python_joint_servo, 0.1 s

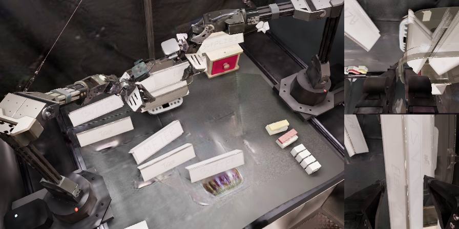R joints -24 13 -3 -2 57 -22, 218 -13 183, 18 35 -92, 98 -4 17, 62. L joints 44 0 40 -64 33 95, 202 106 119, -5 -71 -70, 100 -7 -1, 3. Camera -388 331 928, 50 -26 -82, -46 -89 0
right.servo_j([-0.422, 0.232, -0.060, -0.041, 0.995, -0.386])
right.gripper.move(0.062)
left.servo_j([0.769, -0.005, 0.691, -1.115, 0.572, 1.663])
left.gripper.move(0.003)

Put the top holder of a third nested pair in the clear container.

right.servo_j([-0.489, 0.302, -0.155, -0.019, 1.037, -0.450])
right.gripper.move(0.021)
left.gripper.move(0.000)
